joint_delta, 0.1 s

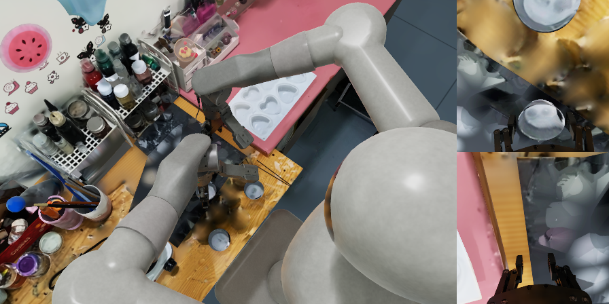R joints 92 27 -118 -74 -11 -40 57, 472 -145 -2, 0 0 -100, 2 100 0, 35. L joints -98 13 120 -93 -23 25 -58, 367 19 8, 0 0 -100, -71 71 0, 69. Camera 144 181 939, 25 -30 -92, -77 -64 0

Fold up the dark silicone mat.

R494498498504496503497499 L505498503502502500503501
